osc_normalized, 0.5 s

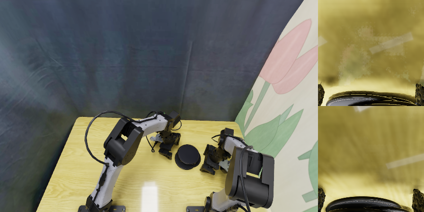R 231 -246 14, 12 32 -94, -93 37 1, 91. L 292 -89 15, -19 -31 -93, 89 -46 -3, 93. Camera -116 -5 816, 68 -1 -74, 0 -100 1

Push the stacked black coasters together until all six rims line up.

[0.000, 0.000, 0.000, 0.000, 0.000, 0.000, -0.97, -0.004, -0.004, 0.004, 0.000, 0.000, 0.000, -1.00]
